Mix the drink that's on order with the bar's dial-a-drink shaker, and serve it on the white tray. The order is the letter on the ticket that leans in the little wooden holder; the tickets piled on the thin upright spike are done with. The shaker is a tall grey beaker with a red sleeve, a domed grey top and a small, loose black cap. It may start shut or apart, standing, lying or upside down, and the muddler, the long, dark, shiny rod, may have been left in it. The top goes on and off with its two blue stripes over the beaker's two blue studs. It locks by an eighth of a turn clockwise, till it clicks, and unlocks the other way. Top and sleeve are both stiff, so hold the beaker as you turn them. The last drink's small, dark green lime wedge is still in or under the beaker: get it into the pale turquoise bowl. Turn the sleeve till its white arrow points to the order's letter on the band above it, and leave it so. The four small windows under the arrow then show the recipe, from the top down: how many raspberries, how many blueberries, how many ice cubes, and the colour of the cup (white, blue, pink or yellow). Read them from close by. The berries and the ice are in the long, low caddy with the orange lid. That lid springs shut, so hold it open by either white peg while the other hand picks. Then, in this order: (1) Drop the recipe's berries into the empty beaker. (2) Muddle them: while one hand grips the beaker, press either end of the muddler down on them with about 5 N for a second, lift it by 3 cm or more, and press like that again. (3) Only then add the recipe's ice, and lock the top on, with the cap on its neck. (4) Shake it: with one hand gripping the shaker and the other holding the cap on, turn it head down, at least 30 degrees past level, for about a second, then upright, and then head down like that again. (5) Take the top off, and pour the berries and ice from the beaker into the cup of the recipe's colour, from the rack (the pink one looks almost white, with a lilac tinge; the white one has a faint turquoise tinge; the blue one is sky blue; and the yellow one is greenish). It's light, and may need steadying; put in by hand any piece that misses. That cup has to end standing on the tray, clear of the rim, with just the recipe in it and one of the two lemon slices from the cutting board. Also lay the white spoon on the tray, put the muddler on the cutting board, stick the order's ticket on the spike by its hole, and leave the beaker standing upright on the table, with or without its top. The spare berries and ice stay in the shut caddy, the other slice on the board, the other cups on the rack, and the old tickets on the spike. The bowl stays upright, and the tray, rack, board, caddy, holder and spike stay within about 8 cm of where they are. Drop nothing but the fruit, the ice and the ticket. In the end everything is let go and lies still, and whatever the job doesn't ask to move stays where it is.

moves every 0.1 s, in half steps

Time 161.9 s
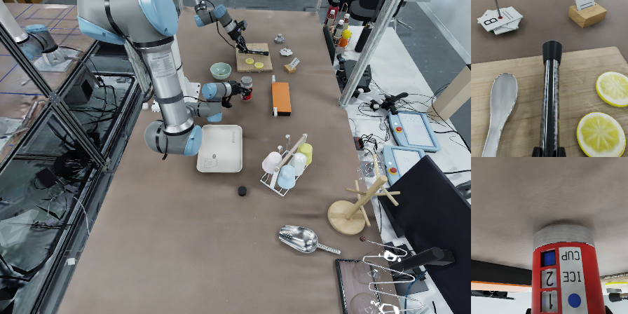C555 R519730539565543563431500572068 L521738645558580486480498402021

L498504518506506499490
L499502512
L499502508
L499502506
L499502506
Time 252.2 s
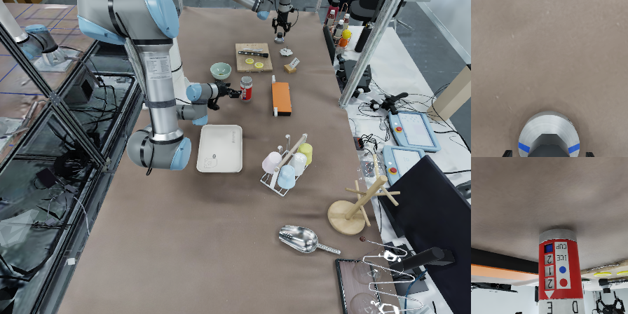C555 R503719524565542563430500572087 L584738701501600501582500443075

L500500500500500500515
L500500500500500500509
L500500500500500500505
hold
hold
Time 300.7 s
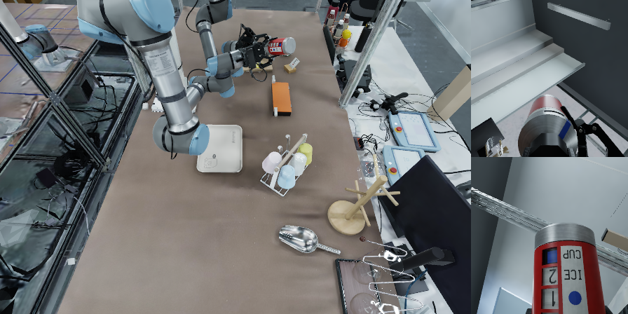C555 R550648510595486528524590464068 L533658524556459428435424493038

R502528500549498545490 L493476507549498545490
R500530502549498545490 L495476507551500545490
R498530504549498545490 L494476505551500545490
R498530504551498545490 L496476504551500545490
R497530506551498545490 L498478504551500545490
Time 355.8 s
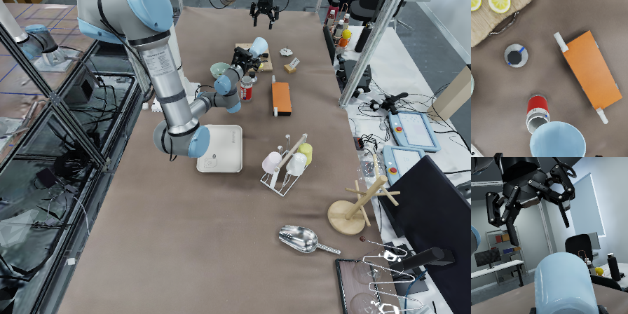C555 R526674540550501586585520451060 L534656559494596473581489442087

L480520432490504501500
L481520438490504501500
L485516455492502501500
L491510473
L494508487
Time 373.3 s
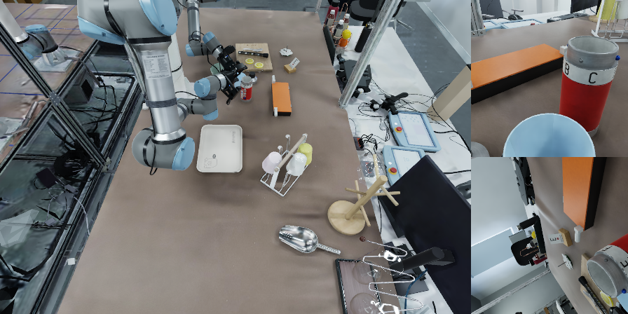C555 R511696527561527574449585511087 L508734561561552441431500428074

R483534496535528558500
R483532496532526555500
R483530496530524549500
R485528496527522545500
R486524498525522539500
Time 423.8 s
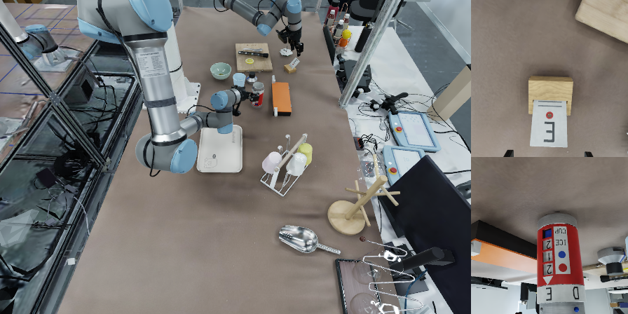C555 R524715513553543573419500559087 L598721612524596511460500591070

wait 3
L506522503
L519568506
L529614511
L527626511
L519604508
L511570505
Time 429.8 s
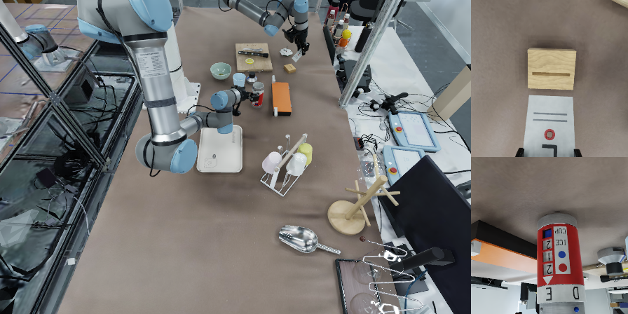C555 R524715513553543573419500559087 L608722616524597511460500591050

L501506508492488499490
L500510516486480498490
L499512526479470496490
L498514532473462495490
L496516539469454495490
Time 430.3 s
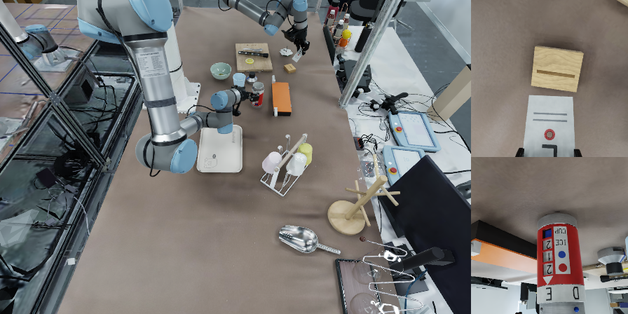C555 R524715513553543573419500559087 L608723618525597505449508586050

L495516545463446496490
L492514551460440499490
L486514556458436501490
L483512560454434503490
L477510563452432505490
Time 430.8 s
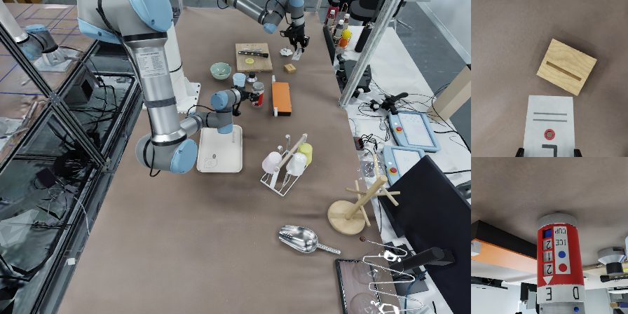C555 R524715513553543573419500559087 L606725626526596492426525563050

L471508568453430507490
L465504568453430509490
L460502571453432511490
L456500569453434515490
L453498568456438517490
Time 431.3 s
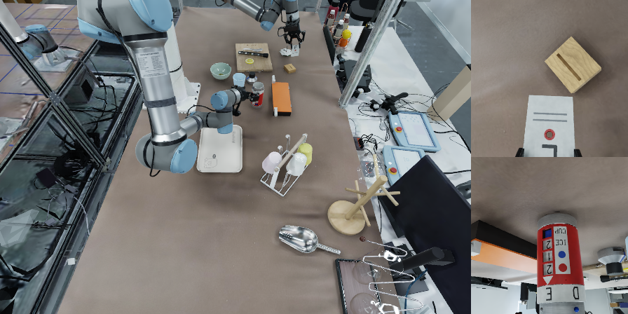C555 R524715513553543573419500559087 L601725635527594478409532525050

L451496566458442517490
L451494564462446518490
L452494560464450518490
L454494554470456518490
L459496547474464515490
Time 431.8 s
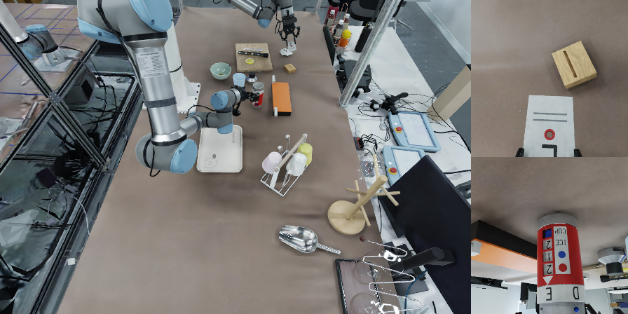C555 R524715513553543573419500559087 L595724644526591467403525493050

L466496538479472512490
L475498529485480510490
L482500520491486507490
L489500511494492505490
L493502507
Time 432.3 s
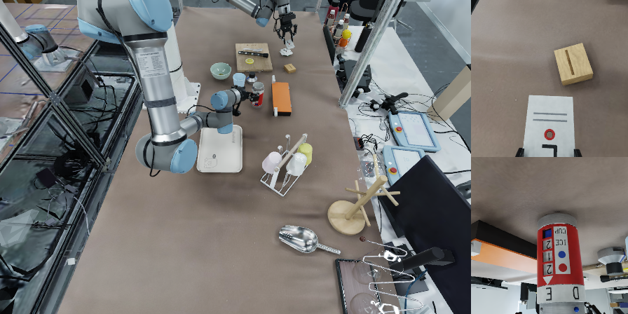C555 R524715513553543573419500559087 L591723648525589462404520482050

L496502504
L498502504
L498502504
L498502504
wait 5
L496504504498496500490
L486512516493488505490
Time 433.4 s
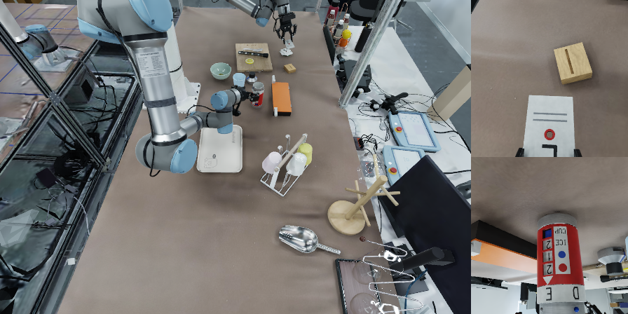C555 R524715513553543573419500559087 L590724649525589462404519480050

L469524530483478512490
L453534544476468519490
L440540553470462523490
L434538556471462525490
L443532547476468521490
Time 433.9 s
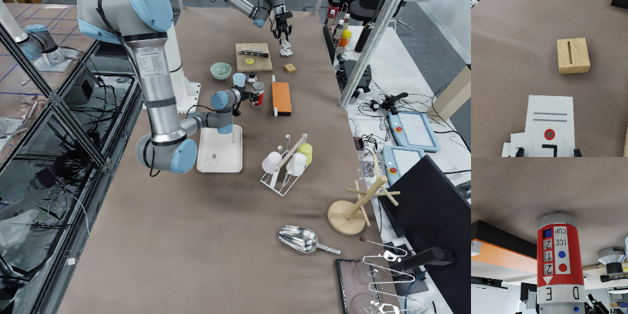C555 R524715513553543573419500559087 L584728655524586456407507464050

L457522531484478516490
L472514517491486509490
L485508508494492505490
L492506501
L496504498
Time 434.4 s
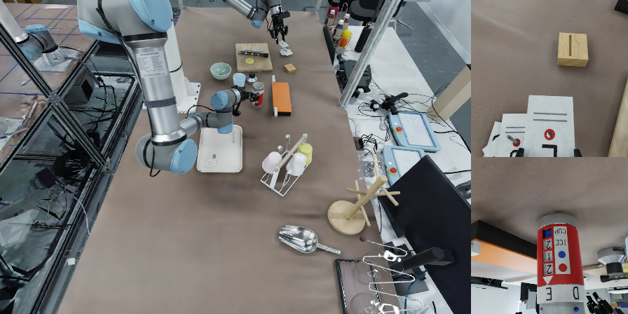C555 R524715513553543573419500559087 L580730659523585453410500456050

L498504498
L498504498
L498502496
L498502496
L500502496
L500502496
L500502496
L500502496
L500502496
L500502496
L500500496
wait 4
L515504504
L547512521
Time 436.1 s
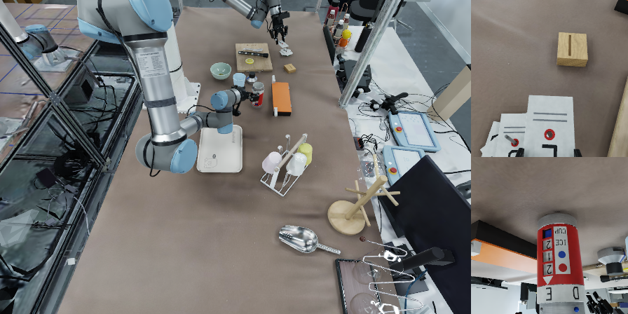C555 R524715513553543573419500559087 L580731658523585452410500456050

L573516536500502502490
L579512541
L564508535
L541502524
L524500515
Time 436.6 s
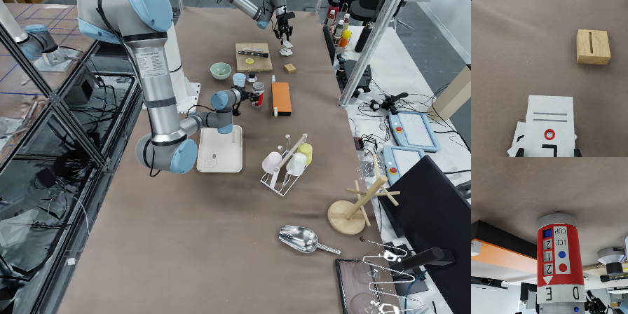C555 R524715513553543573419500559087 L589733663522585452410499457050

L511498509
L507498505
L505498506
L502498504
L502498504
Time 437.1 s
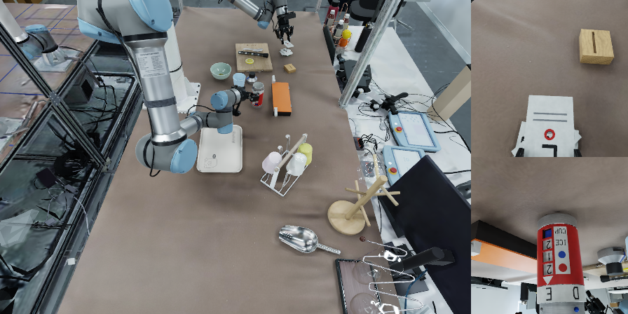C555 R524715513553543573419500559087 L590733663522585452410499457050

L500498504
L500498504
L500498504
L500498504
L500498504
L500498504
L500498504
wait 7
L500500502
L500500502
L500500500
L502500500
hold
L502502500
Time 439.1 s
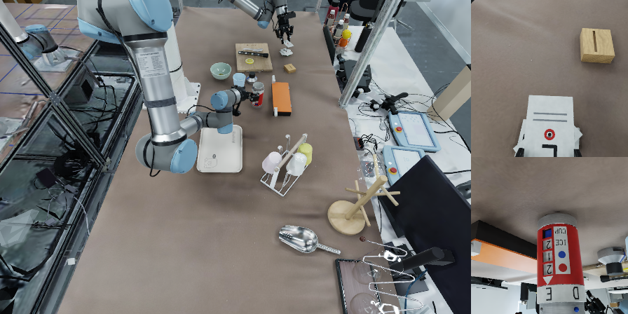C555 R524715513553543573419500559087 L590733664522585452410499456050

L502502498
L502504498
L502504496
L502506496
L502508496
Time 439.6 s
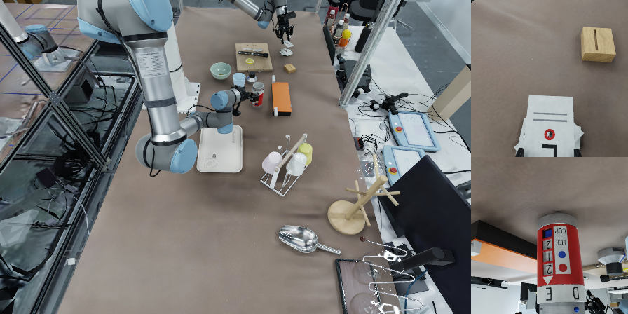C555 R524715513553543573419500559087 L590733665522585452410499456050

L501508494
L499508494
L499508494
L499508494
L499510494
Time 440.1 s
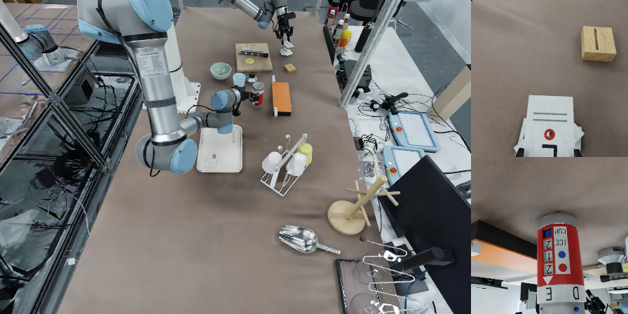C555 R524715513553543573419500559087 L590734664522585452410499457050

L500500500
L500500500
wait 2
L500500498
L502502498
L502504498
L502506498
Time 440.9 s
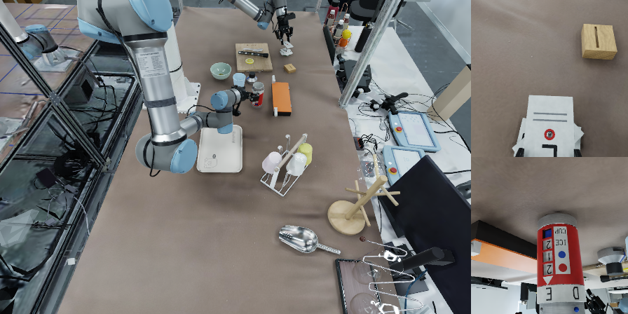C555 R524715513553543573419500559087 L590735665522585452410499456050

L502506498
L502508496
L500510496
L500508496
L500508496
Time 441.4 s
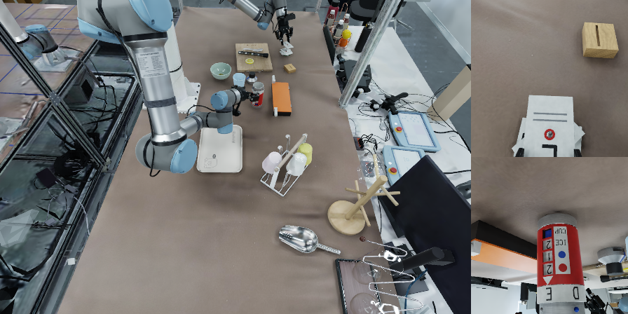C555 R524715513553543573419500559087 L590736665522585452410499456050

L499508494
L499508494
L499508494
L499510494
L501510494
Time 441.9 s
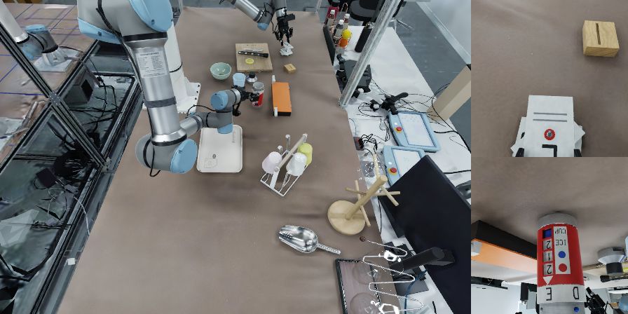C555 R524715513553543573419500559087 L590737665522585452410499456050

L501510494
L501508494
L499508494
L499508494
L500508496
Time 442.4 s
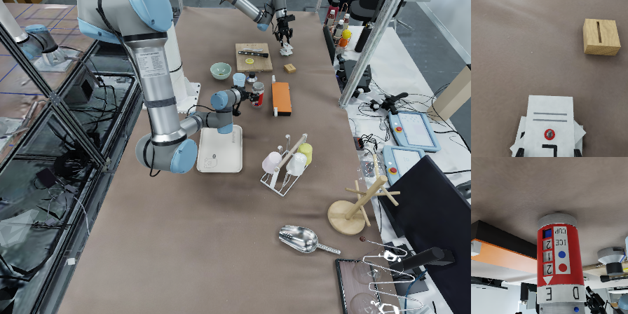C555 R524715513553543573419500559087 L590738665522585452410499456050

L500508496
L499508494
L501510494
L501510494
L501508494
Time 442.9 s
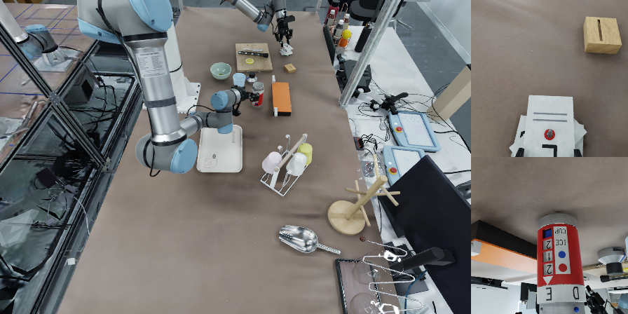C555 R524715513553543573419500559087 L590739665522585452410499456050

L499508494
L499508494
L499508494
L499508494
L499508494
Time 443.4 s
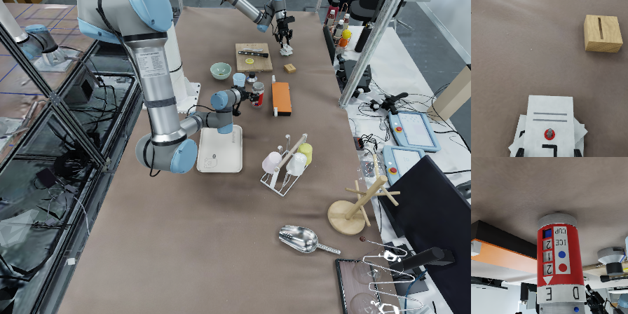C555 R524715513553543573419500559087 L590740665522585452410499456050

L499510494
L502510496
L502508496
L502506496
L499504494
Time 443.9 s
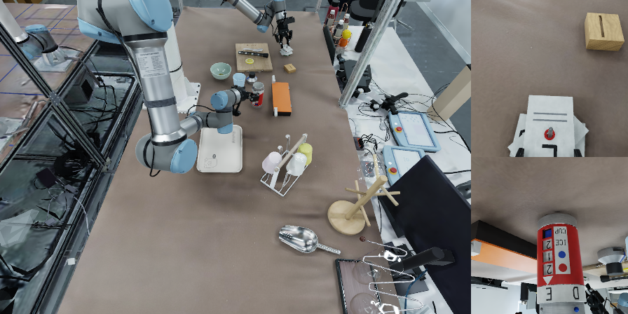C555 R524715513553543573419500559087 L590741665522585452410499456050

L499502494
L499502494
L500500496
L500500496
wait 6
L500500500500500500518
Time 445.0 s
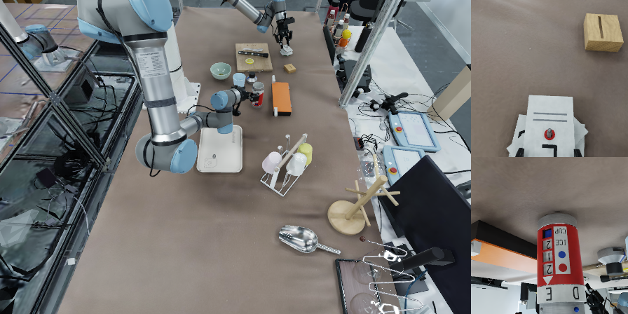C555 R524715513553543573419500559087 L590741664522585452410499457050

L500500500500500500518
L500500502500500500518
L500500502500500500518
L500500502500500500516
hold
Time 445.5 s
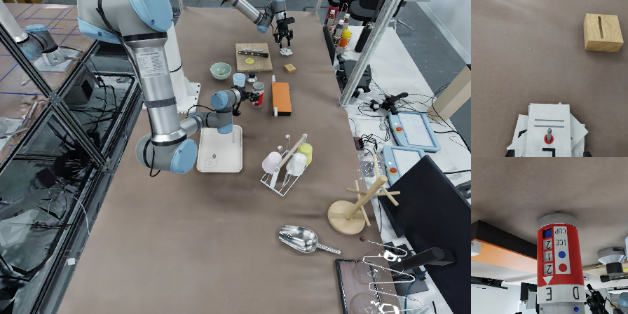C555 R524715513553543573419500559087 L590741664522585452410499457068

hold
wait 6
L497474506
L495450513
L491414523500500500490
L485386532500498500490
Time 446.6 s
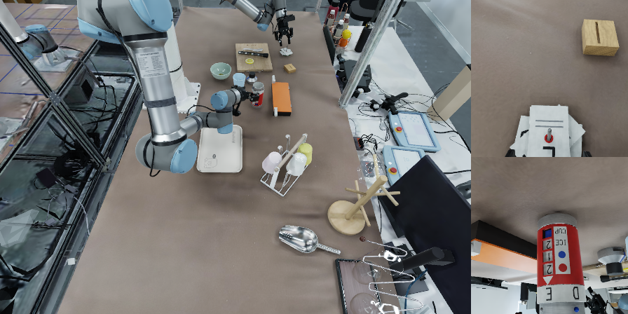C555 R524715513553543573419500559087 L590736665522585452410499457068

L482366536500498500472
L480352538500498500472
L483384530500500500480
L488420521500500500482
L491454513500500500494
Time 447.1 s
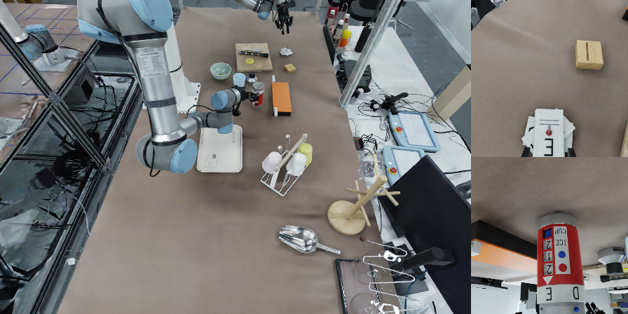C555 R524715513553543573419500559087 L588718670522585452410499457040

L495478507
L496490504
L498496504
hold
hold
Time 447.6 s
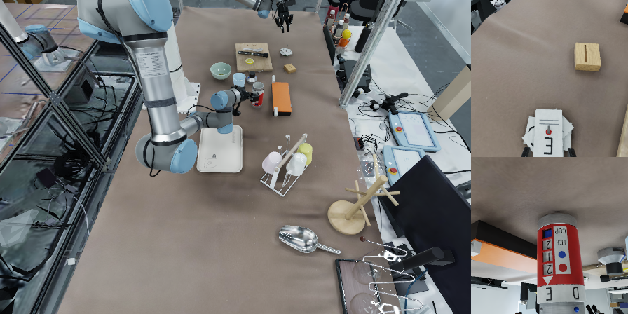C555 R524715513553543573419500559087 L587716670523585452410499457040

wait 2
R489500505496498500500
R477498509494496503500
R465496512492494503500
R457494515491492505500
R455494515491492505500
R454494517491490505500
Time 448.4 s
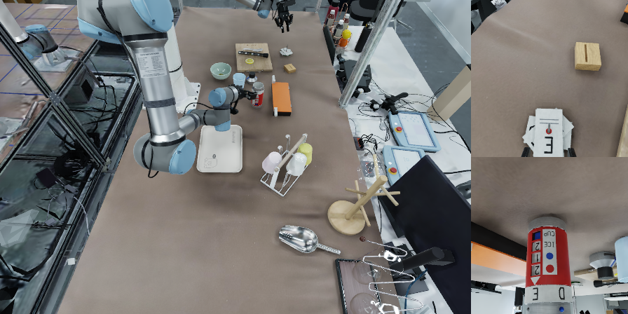C555 R519714515550547573418500557087 L587716670522585452410499457040

R454496519491490505500
R454496523491490505500
R454498523489490505500
R455498525489490505500
R455498525489490505500
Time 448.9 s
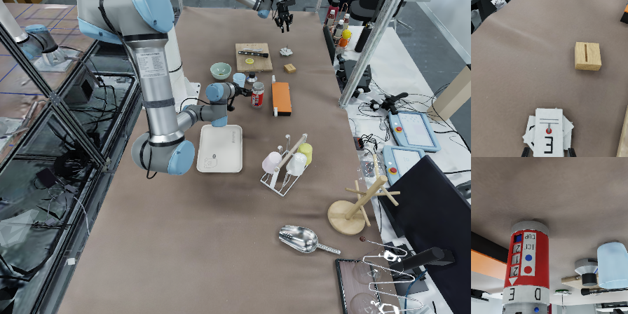C555 R513714518545552573415501552087 L587716670522585452410499456040

R455498525489492505500
R464498520493494505500
R471500525493494505500
R475504531493494505500
R480506536493492505500
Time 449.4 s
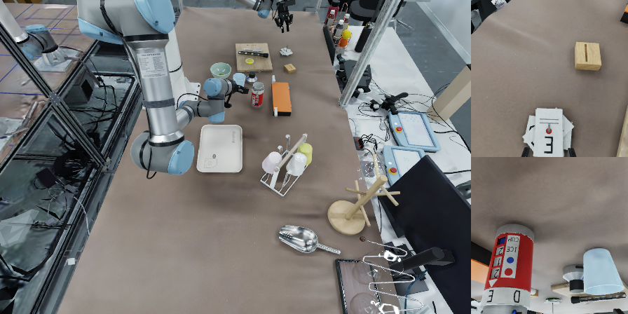C555 R507714522541556571413501549087 L587716671522585452410499456040

R481506544493492505500
R481506546491492505500
R481506548491492505500
R481506548491492505500
R484506540493494505500
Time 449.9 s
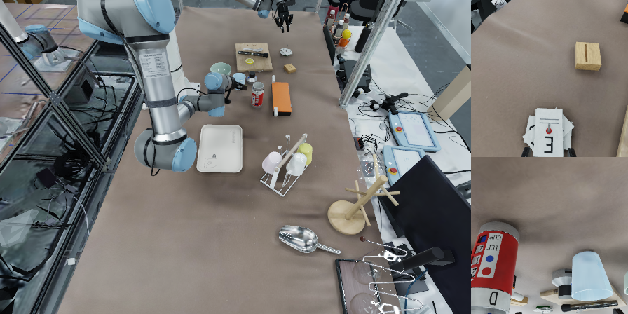C555 R505716528537561570411501546087 L587716671522585452410499456040

R486506540494494503500
R491508541494494503500
R493510543494494503500
R495514547494494503500
R495514547494494505500
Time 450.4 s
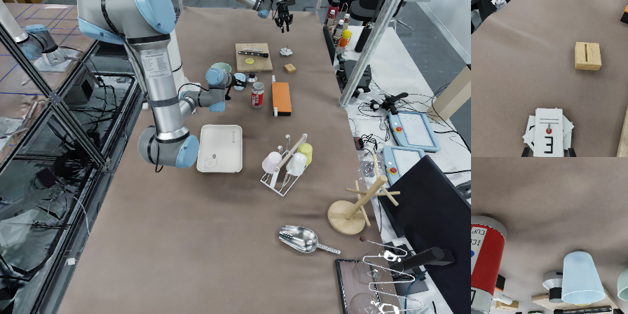C555 R503717534534564569410501543087 L587716671523585452410499456040

R495514549493494505500
R495512547493494505500
R497512541494494503500
R496510539494496503500
R498510536496496502500
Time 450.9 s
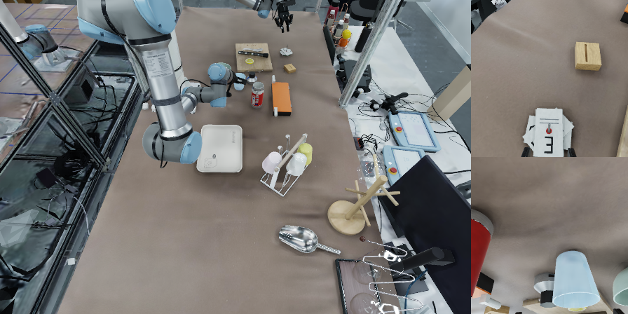C555 R503719541531566568408501540087 L587716671523585452410499456040

R498510534496496502500
R498510532496496502500
R497508528
R497508527496496502500
R499506524
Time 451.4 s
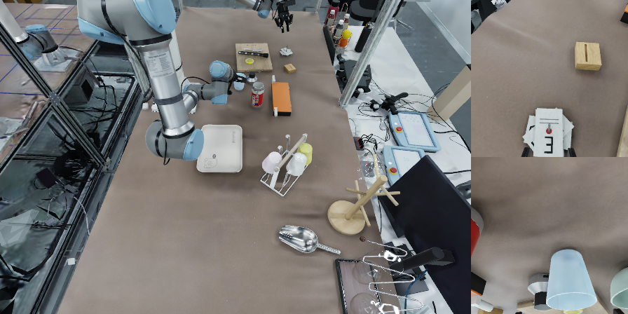C555 R503720545529568568408500539087 L587716671523585452410499456040

R498506522
R498506520
R498506518496498500500
R498506516
R500504516
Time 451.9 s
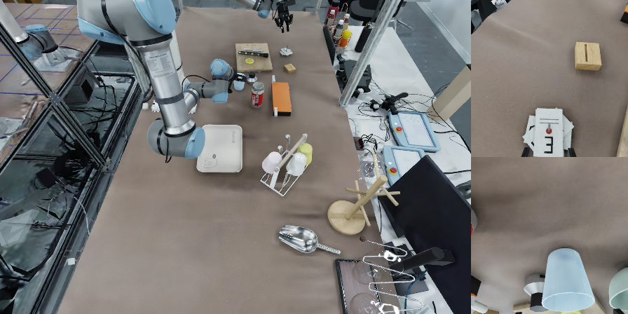C555 R502721548528569567407500538087 L587716671523585452410499456040

R500504514
R499504512
R499504512498498502500
R499504510
R499502510
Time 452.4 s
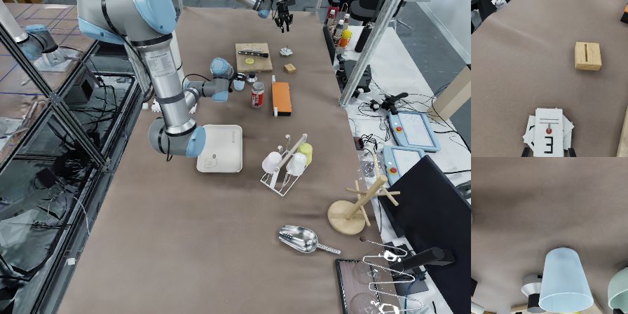C555 R502721550527570566407500537087 L587716671523585452410499456040

R499502510
R501502510
R501502510
R501502510
R501502510498498500500
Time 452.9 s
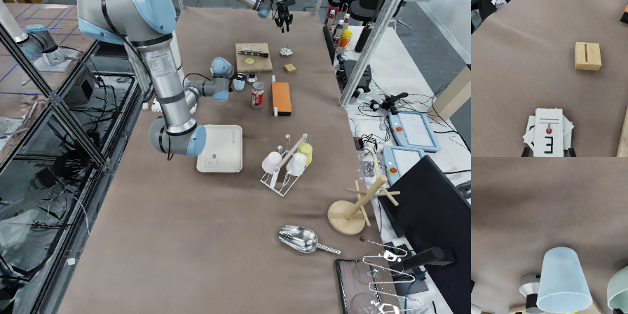C555 R502722551526570566407500537087 L587716671523585452410499456040

R501502510
R499502510
R501502508
R500500504
hold
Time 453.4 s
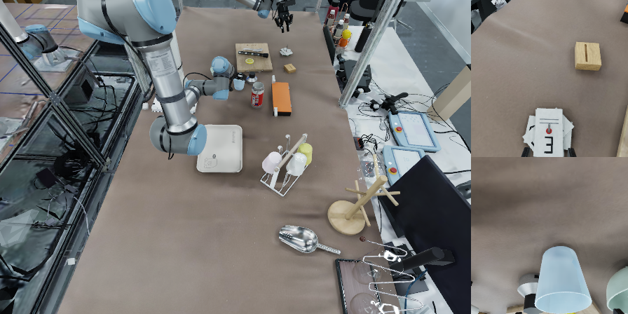C555 R502722552526571566407500536087 L587716671523585452410499456040

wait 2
R508518517
R522556554
R534592587
R535598595
R527578575
R516550551
